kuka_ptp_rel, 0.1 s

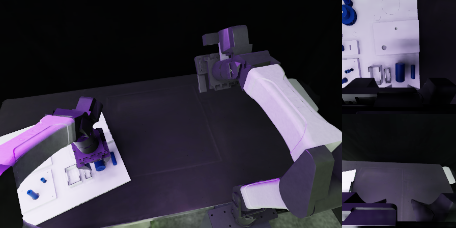R joints 0 72 70 -40 0 0, 336 -249 222, 74 1 -67, 0 -100 -1, 73. L joints -23 87 56 -47 -8 -31, 242 148 60, 25 5 -97, 16 -99 -1, 46. Camera -131 8 719, 61 -16 -78, -25 -97 0

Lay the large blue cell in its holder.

R: GRIP(73.2)
L: PTP_REL {A1 -0.01, A2 -0.01, A3 -0.06, A4 -0.01, A5 0.00, A6 -0.02}
